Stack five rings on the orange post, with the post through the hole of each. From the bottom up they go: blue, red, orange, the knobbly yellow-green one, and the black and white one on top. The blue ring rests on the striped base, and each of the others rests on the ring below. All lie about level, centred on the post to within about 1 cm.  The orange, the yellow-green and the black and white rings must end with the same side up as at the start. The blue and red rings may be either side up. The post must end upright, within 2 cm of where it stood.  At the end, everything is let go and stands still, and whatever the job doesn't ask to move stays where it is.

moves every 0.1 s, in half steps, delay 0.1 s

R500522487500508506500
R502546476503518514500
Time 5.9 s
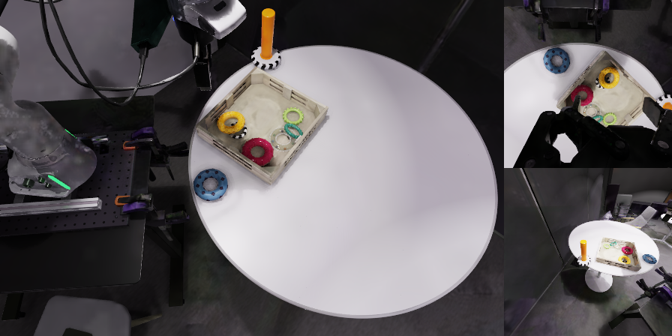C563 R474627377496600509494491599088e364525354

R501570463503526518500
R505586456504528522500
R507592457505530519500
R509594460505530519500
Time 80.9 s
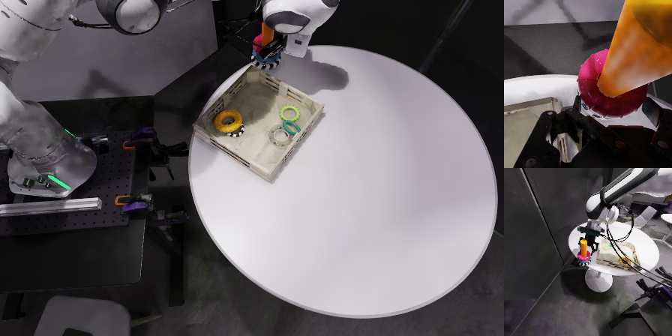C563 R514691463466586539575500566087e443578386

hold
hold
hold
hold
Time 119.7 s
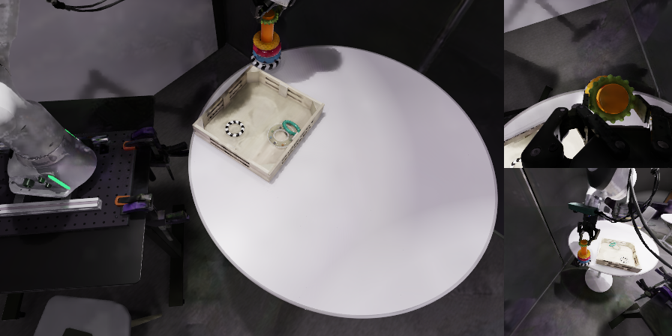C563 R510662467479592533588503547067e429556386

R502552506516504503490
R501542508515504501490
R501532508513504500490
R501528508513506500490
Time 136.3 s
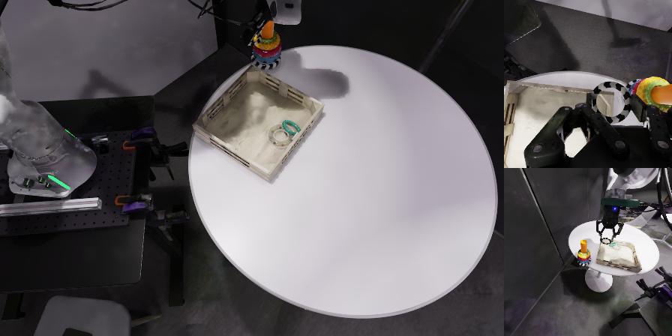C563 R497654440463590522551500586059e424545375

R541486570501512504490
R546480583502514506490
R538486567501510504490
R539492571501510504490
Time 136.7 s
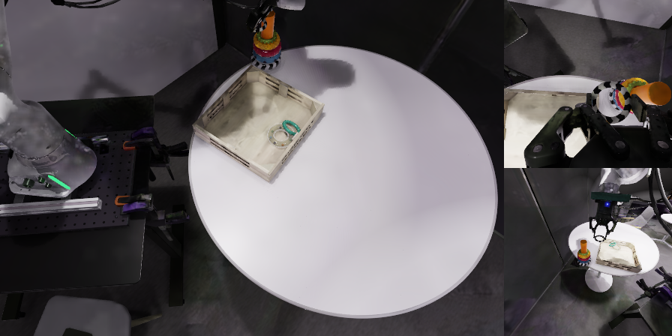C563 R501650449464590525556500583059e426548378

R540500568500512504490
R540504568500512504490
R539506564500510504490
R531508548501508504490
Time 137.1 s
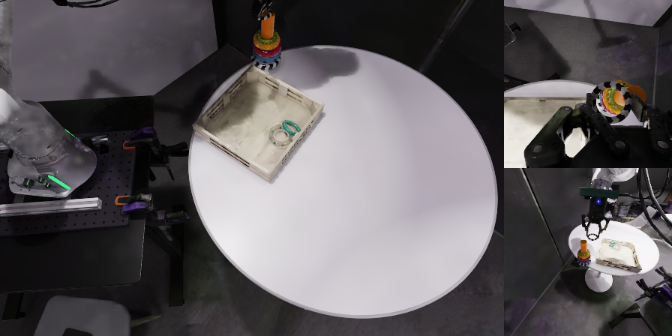C563 R505648458465590526560500580059e429552381

R529512538501508504490
R526516531501506504490
R524518530501506504490
R521518528501506504490
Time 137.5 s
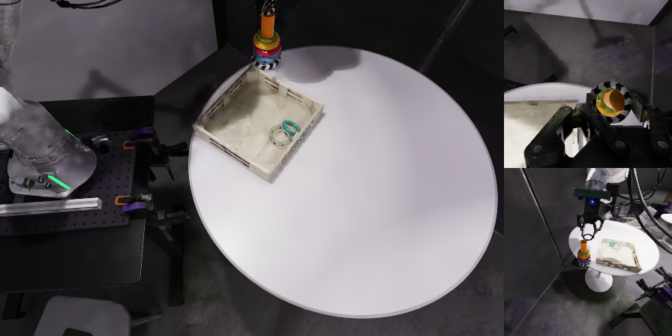C563 R507649463466590527562500578059e431556384

R519518527501506504490
R520516525501506504490
R520516525501506504490
R519514523501506504490
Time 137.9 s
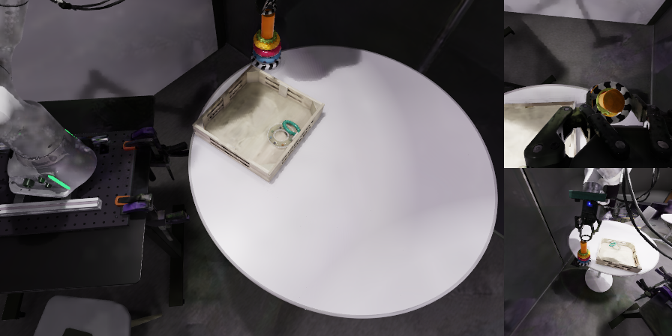C563 R508651466466590528563500577059e432558385

R517512517
R513510512
R512508508
R511508507
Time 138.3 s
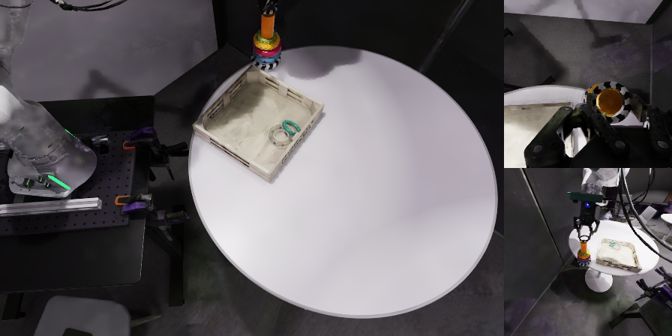C563 R509652467466590528564500576059e433560386

R509506507
R506506504
R505502502
hold
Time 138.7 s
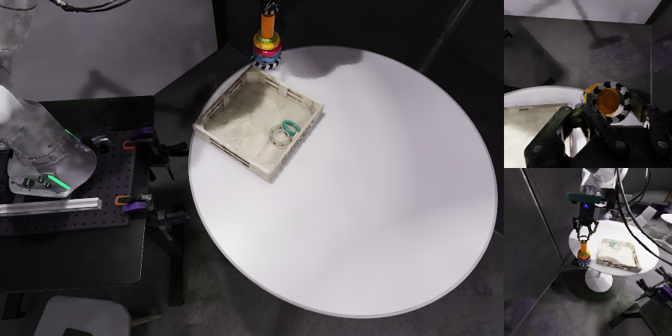C563 R510653468465589529565501576059e434562386

R501496497
R499496496
R497498499
R496500500
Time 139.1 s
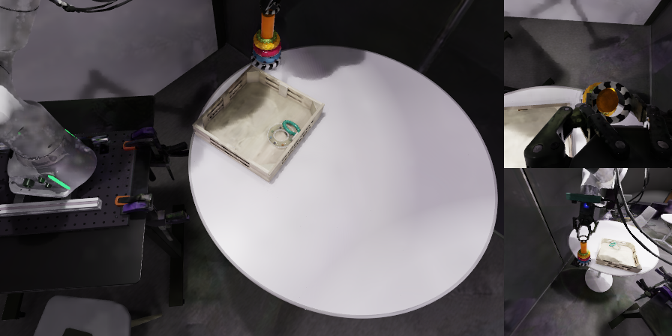C563 R511653468465589529565501576059e435563386

R496500500
R497500497
R497500497
R497500497
R497500497
R497500497
R497500497
R497500497
R497500497
R499500496
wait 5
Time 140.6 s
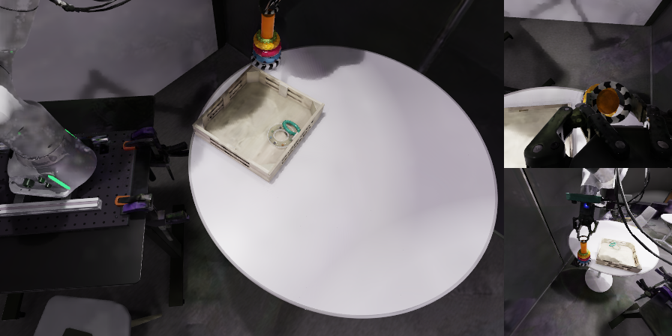C563 R510652468465589529565501576059e435563386

hold
hold
R502510499
R500520500
R501526502
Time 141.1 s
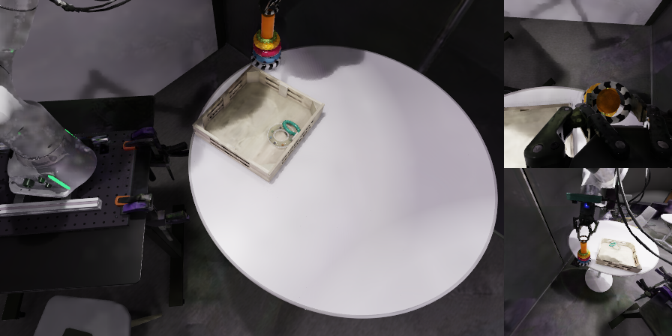C563 R510653468465589529565501576059e435562386

R501532504
R504536505
R507540506
R508556510504498500490
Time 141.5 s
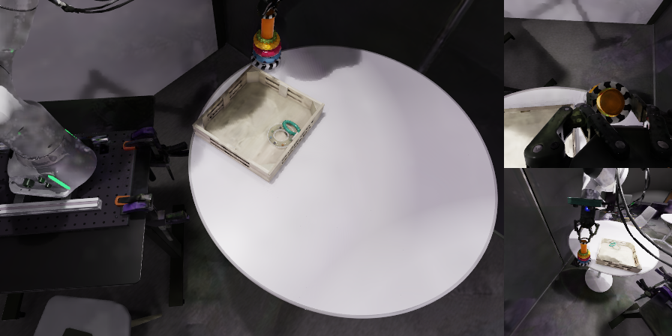C563 R509656467464589528566503575059e435563386

R511566511507498502490
R511570513510498503490
R512568515510498503490
R514556514510498503490
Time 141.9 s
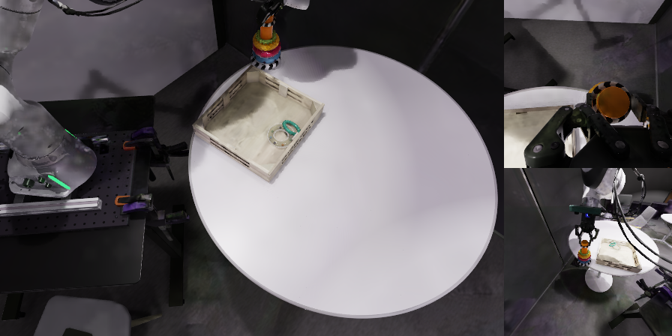C563 R508663467463588529566503575059e436565386

R514544514509498501490
R515534518509498501490
R515528518511498500490
R516526520511500500490
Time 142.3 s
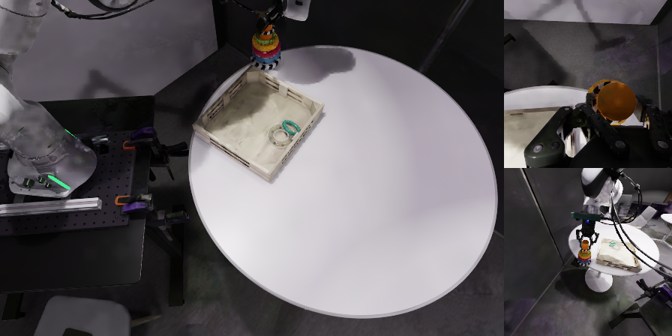C563 R508669466461588529565504576059e438568387

R518528519511500500490
R518530519509500501490
R515524518509498501490
R516518520508498499490
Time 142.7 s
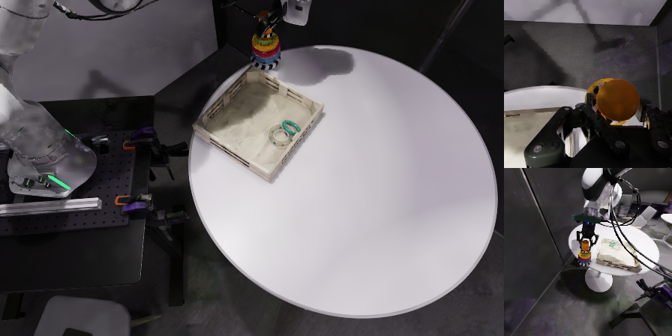C563 R508672466461587530566504575059e439569387

R517512522508498499490
R518508521508500499490
R517508522508500499490
R517508522508500499490
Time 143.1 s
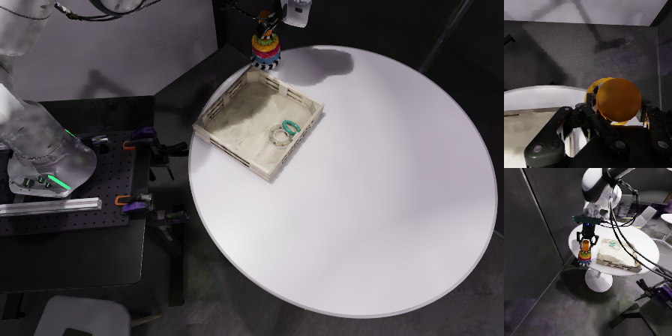C563 R508673466460587530565504576059e439570387

R515508518508498499490
R513506512506498500490
R509504507
R503500503
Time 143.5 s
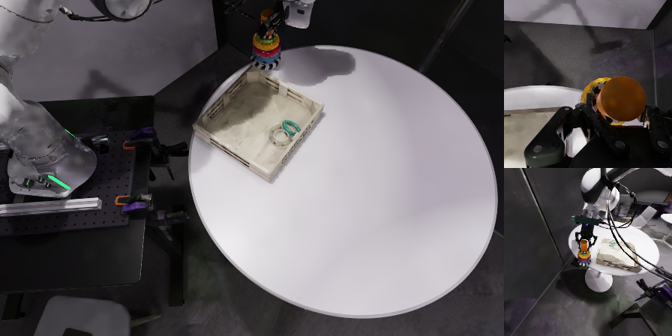C563 R510674468461586533565501576059e440572387

hold
R496496500
R496496500
R495496498
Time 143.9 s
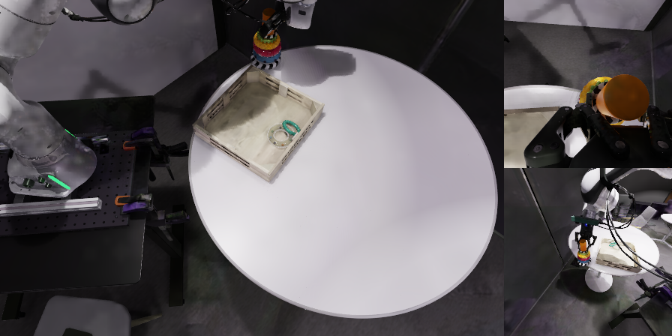C563 R510674469461586533565500576059e441573387

R495498498
R495498498
R495498498
R495498498
R495498498
R495498498
R495498498
R497498497
R497498497
R499498496
R499498496
R499498496
R499498496497502499517
R499500496497502499517
R499500496498502501517
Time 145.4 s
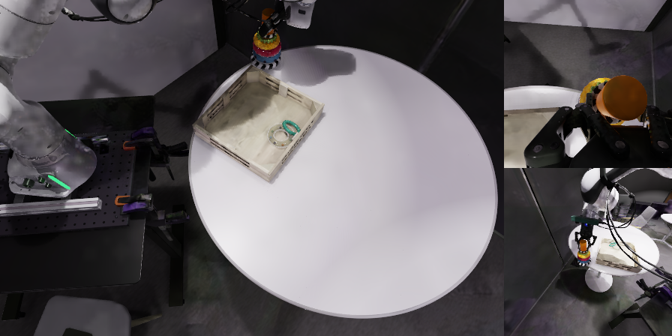C563 R510674469460586533565500576062e441573387

R499502496498502501510
R499504496
R499502498
hold
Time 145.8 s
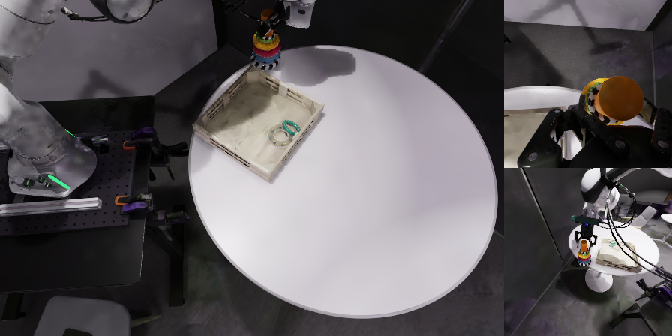C563 R510674468460586533565501576076e441573387

hold
hold
hold
hold
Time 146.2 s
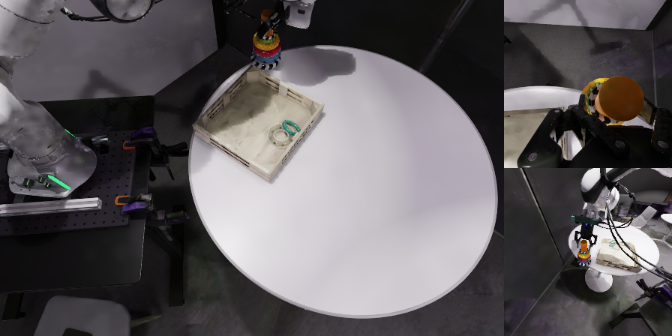C563 R510674468460586533565501576076e440573387

hold
R510496492
R520492484
R537478469502500499512
R553466459502498499512
R560440454503498501510
R562424453
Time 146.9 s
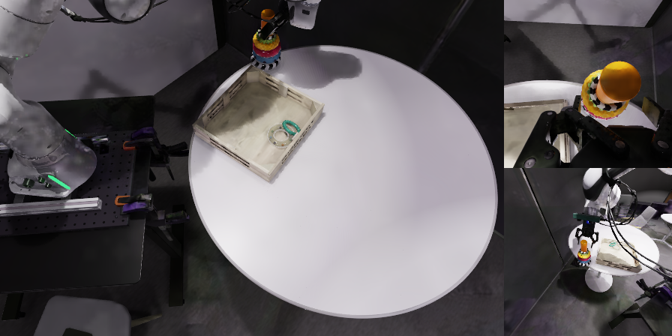C563 R514671464461586533566502575087e441573386

R557412459
R554408463
R540436476
R527468486
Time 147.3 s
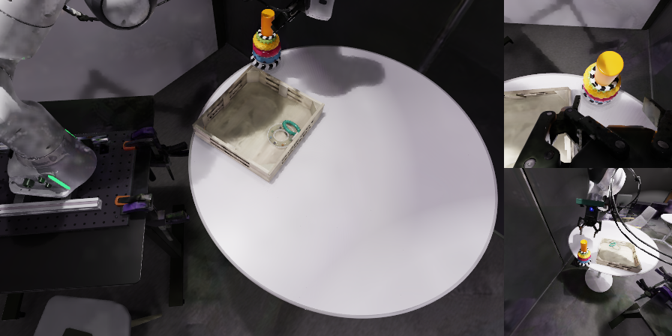C563 R521657458461585534566501575088e442572383

R517496494
R511510496
R511512496
R511512496
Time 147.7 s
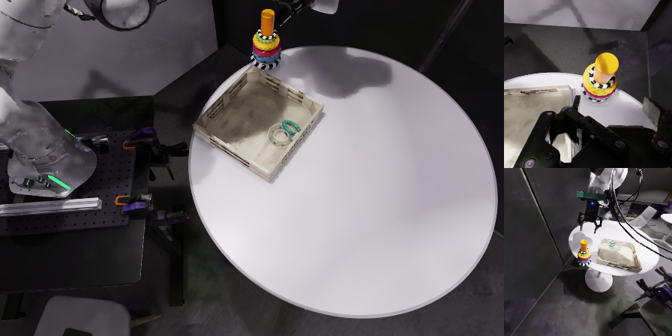C563 R522654457460585534566500575088e443573382

R512510498
R513506500
R510500503
R506494504
